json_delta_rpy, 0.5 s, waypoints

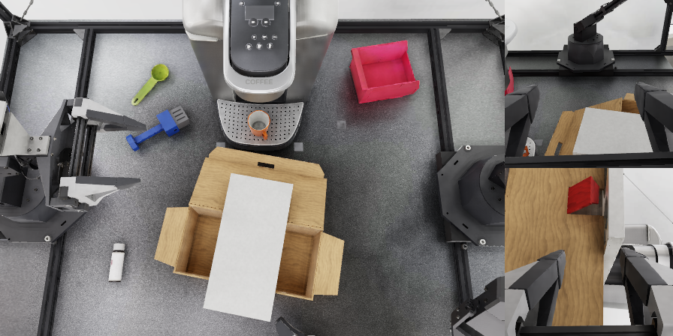R -247 -35 90, 75 66 0, -5 5 100, 40. L -3 173 312, 0 -100 4, -100 0 3, 71. Camera -165 1 815, 27 2 -96, 1 -100 -2

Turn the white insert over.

{"right": {"position": {"x": 0.1, "y": 3.6, "z": 17.2}, "rotation": {"roll": 2.5, "pitch": 0.9, "yaw": -0.5}}, "left": {"position": {"x": 0.0, "y": 0.0, "z": 0.1}}}
